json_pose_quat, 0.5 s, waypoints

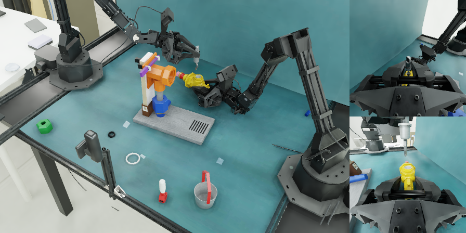R 190 24 31, 21 97 -10, 98 -21 -1, 40. L 188 47 166, 54 -79 -29, -82 -57 4, 13. Camera -682 -439 796, 61 40 -69, 55 -84 0
{"right": {"position": [0.190, 0.024, 0.031], "rotation": [0.422, -0.581, -0.463, -0.519], "gripper": 0.040}, "left": {"position": [0.188, 0.047, 0.166], "rotation": [0.291, 0.716, -0.359, 0.522], "gripper": 0.013}}

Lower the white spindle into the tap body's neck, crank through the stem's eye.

{"right": {"rotation": [0.421, -0.582, -0.464, -0.518], "gripper": 0.000}, "left": {"position": [0.190, 0.039, 0.159], "rotation": [0.293, 0.701, -0.356, 0.543], "gripper": 0.000}}
